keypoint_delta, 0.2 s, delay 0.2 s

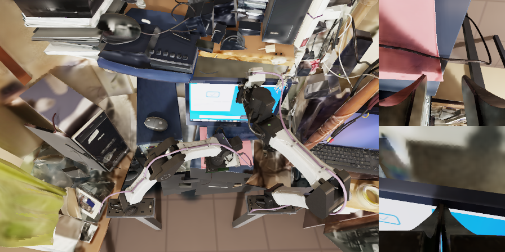R 196 643 572, -11 5 99, 99 0 11, 0. L 74 980 347, -1 100 0, 8 0 -100, 42. Camera 1002, -1 86 51, 100 1 0

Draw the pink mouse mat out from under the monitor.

R503502510501497500501497500 L499505500499500504500500495
